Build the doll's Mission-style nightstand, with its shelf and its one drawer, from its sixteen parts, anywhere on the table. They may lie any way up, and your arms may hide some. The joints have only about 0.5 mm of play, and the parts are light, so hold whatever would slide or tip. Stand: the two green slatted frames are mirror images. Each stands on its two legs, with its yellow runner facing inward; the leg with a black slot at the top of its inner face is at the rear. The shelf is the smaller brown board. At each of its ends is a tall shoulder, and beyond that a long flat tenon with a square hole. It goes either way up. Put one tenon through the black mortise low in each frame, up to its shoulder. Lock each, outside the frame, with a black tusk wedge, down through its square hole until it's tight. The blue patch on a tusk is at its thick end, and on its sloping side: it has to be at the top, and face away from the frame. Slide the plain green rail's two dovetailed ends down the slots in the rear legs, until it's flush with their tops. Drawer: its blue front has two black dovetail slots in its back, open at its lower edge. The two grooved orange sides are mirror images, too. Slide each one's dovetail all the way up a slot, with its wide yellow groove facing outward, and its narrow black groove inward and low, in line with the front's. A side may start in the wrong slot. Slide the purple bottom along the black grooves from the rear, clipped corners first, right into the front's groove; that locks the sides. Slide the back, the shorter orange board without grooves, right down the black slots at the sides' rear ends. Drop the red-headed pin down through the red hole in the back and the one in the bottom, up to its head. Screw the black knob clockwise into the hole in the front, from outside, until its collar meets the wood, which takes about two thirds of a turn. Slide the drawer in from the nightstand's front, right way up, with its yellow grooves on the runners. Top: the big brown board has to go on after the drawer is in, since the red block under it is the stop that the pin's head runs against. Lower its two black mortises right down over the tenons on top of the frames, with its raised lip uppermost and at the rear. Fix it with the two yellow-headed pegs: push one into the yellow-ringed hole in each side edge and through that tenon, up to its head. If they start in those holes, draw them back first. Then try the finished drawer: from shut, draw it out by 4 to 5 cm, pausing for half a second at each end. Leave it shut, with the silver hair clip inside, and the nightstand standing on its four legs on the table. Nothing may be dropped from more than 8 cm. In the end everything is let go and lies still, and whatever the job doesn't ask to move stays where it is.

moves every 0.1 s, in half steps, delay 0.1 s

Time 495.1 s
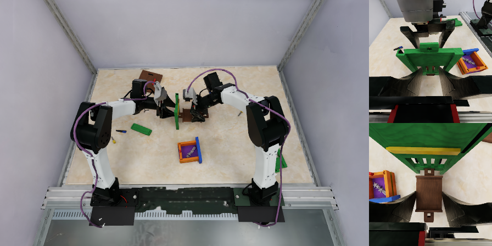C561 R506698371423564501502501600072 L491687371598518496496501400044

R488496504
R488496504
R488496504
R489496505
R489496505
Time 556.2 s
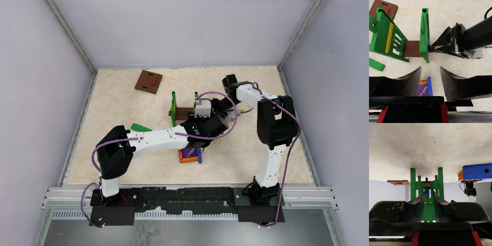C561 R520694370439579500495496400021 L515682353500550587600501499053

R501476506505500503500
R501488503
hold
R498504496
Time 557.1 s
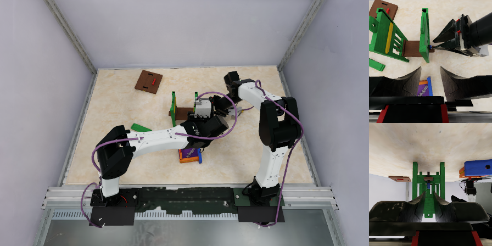C561 R520690371438579503495499400021 L515682353500550587600501499053

R498506499
R498506499
R500506500
R496502499500498486478 L499490490
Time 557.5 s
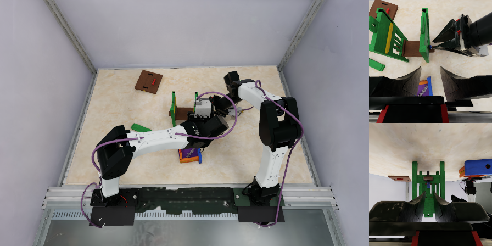C561 R520690371438578503495499400021 L515682353500550587600501499053

R491496499499498473478 L497482479
R489494502499496458487 L497474469
R489500502499496451500 L497466464
R495516497496498449500 L468474476
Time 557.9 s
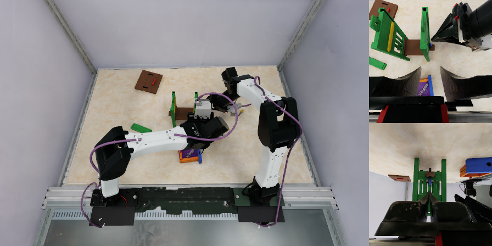C561 R517685373446584504498504400000 L515680349501551586600501498053

R507532493490502450500 L442480490
R516538491490506454500 L422488501
R514536493491506460500 L434500516
R512532493493504464500 L454510529
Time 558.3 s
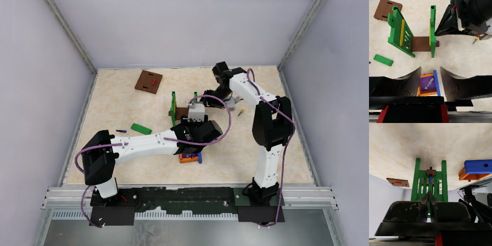C561 R516686372461592502500502400000 L506677346501551586600501498053

R511528498495504468500 L472520534
R510526499496504473500 L488520525
R510524499496504481500 L495514518
R510522499497504483500 L498506518
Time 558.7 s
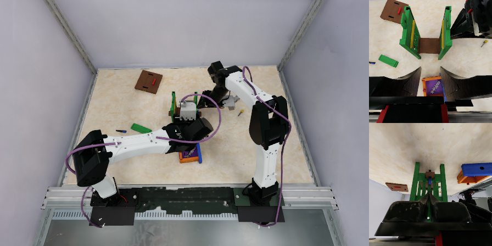C561 R517687372468595501501502400000 L501680349499550586600502500053

R509520501497504486500 L495508518
R508518503496504488500 L491510521
R504516501497504491500 L492510519
R503510499499502494500 L493512517
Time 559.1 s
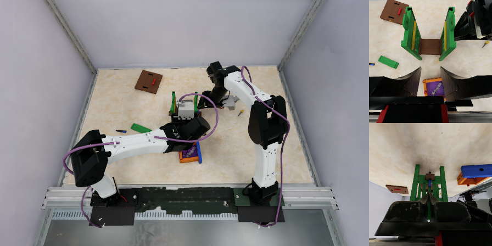C561 R517688372471596501500501400000 L499681350499550586600502500053

R504504498 L497508515
L501506513
L502504511
L503502509
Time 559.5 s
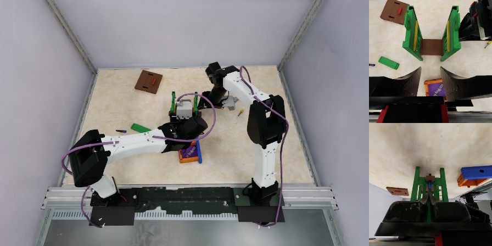C561 R517689373474596501499500400000 L498682351499550586600502500053

L503502509
L504502508
L504504508
L503504507
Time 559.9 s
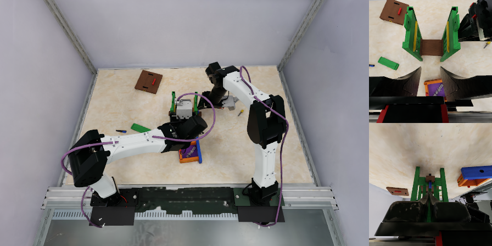C561 R517689373474596501499500400000 L498681352500550587600501500053

L502504504
L502506501
L502504501
L500504500
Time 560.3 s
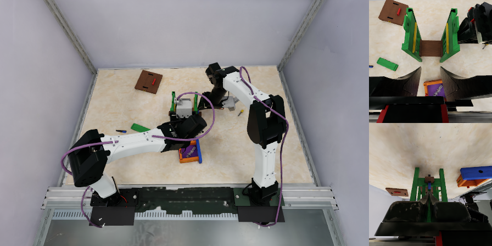C561 R518690372474597500499500400000 L498681353501550587600500499053

L500506500
L498504499
L498506499
R499496502 L498504499
R499496502 L500504500
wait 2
R500500500
R500504500
R500508500
R499508502
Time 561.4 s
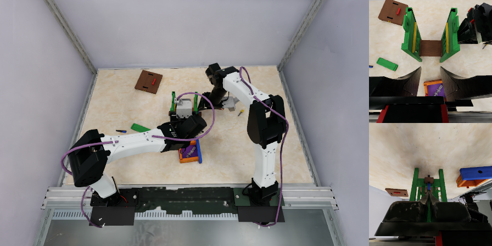C561 R518691371474597499499498400000 L498682353501550587600500499053

R498508506
R497508508
R497510508
R496510509
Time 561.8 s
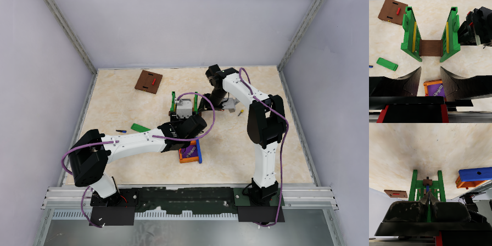C561 R518692371475597498499498400000 L498682353501550586600500499053

R496508509
R496508509
R497508508
R497508508
R497508508
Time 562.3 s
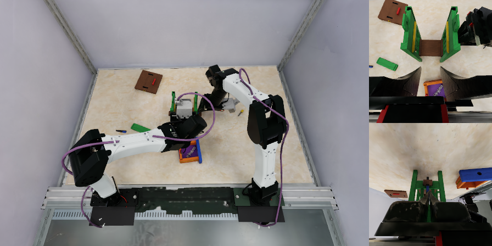C561 R518692371474597499499499400000 L498682353501550586600500499053

R497506508
R497506508
R497506508
R498506506
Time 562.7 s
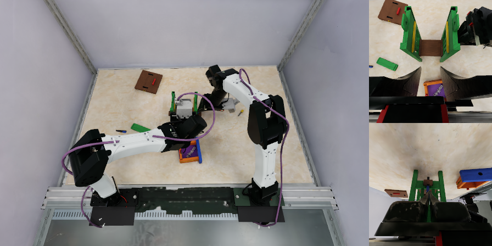C561 R518692371474597500499499400000 L498682353501550586600500499053

R499506504
R499506502
R500506500
R500506500
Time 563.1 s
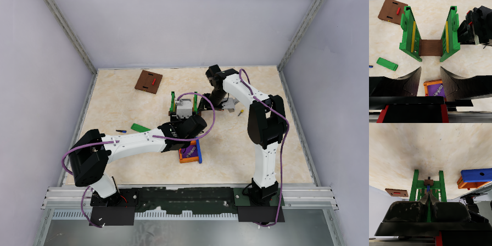C561 R518692372474596501499501400000 L498682353501550586600500499053

R500506500
R500506500
R500506500
R500506500
R500506500
R500504500
R500504500
R501490498
R501474498
R501474498
R501476498
R501476498
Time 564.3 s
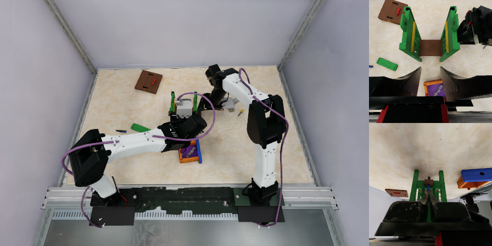C561 R518692372474597500499500400000 L498682353501550586600500499053

R502476497
R502476497
R502476497
R502478497
R502482497
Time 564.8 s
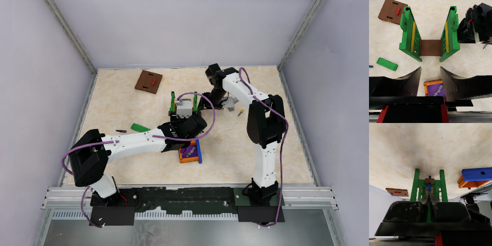C561 R517691373474596501499501400000 L498682353501550586600500499053

R502488494
R501490496
R501492498
R500490500
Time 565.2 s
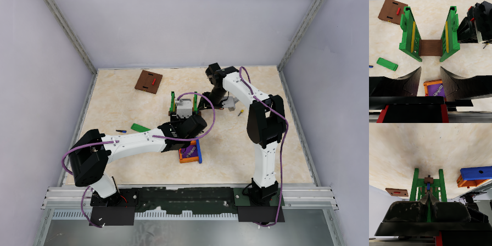C561 R518690372474597499499499400000 L498682353501550586600500499053

R499490502
R499490502
R499492502
R499492502
R499492502
R499492502
R499494502
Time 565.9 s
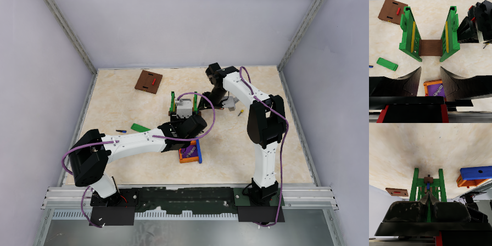C561 R518690372474597500499500400000 L498682353501550586600500499053

hold
hold
hold
L490496493498496499476
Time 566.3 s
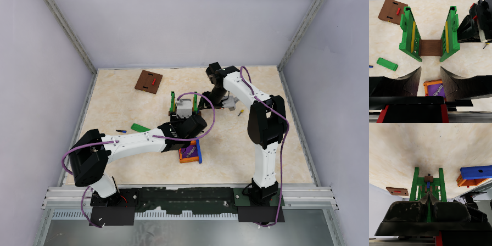C561 R518689372474596500499500400000 L498682353501550586600500499053

L480492487497492498476
L471488483495488497483
L463480480494484494500
L438476485492472490500
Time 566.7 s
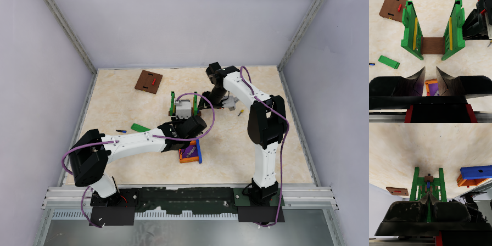C561 R518689372474596501499500400000 L495684351497554584600503502029

L417476488491462489500
L426478491493466488500
L413488497492460490500
L407496498492458490500
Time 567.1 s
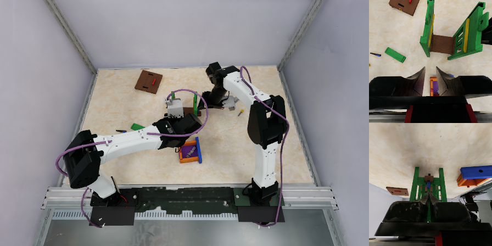C561 R518689372474596501499500400000 L487682350487558580599499516029

L425494498494464491500
L417496498492462490500
L414498495492460490500
L431496495494468491500
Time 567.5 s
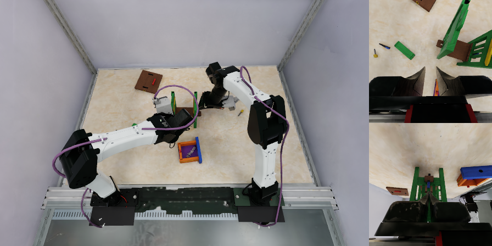C561 R518689372474596501499500400000 L475683351474562574594498534029

L423502496492462490500
L420506494491460489500
L438506492492468490500
L430508494491464489500
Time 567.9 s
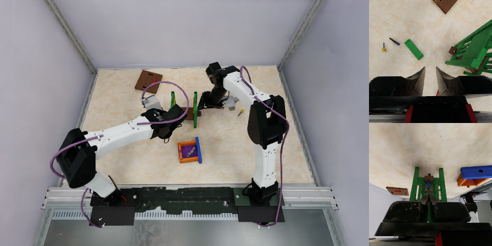C561 R518689372474596501499500400000 L464685352462564566586498551029

L428512493490462486500
L415518494488454485500
L404522496488450485500
L405526491487448487500
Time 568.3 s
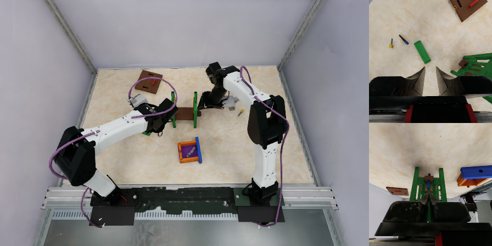C561 R518689372474596501499500400000 L452686355452568556573496568029

L409530489487450487500
L411536489486450488500
L413542490487450491500
L415550491486450493500
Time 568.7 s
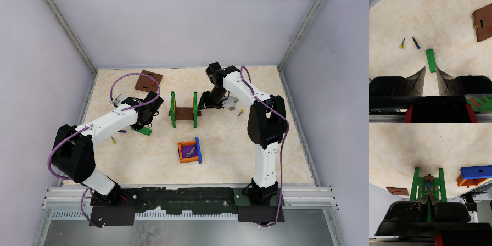C561 R518689372474596501499500400000 L437689356443572540552494585029

L422548491487452491500
L446536490488464492500
L458530491491470492500
L468528490493474493500
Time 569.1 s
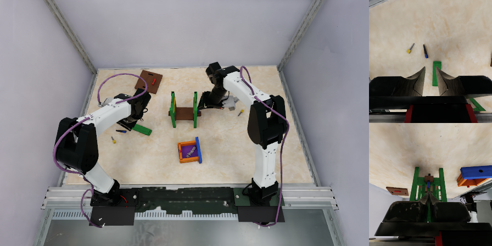C561 R518689372474596501499500400000 L426695357438574525535497594029

L469530489493476493500
L472528488492478494500
L479526488493482496500
L488524489495486497500
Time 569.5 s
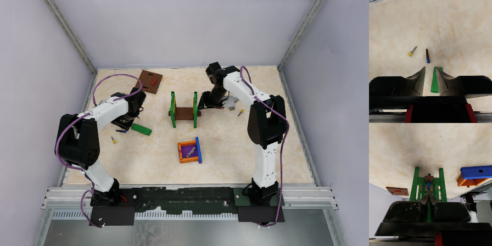C561 R518689372474596501499500400000 L422698358436575518525498597029

L492524487495490497500
L491526489495490497500
L491526489496490495500
L491528489496490495500
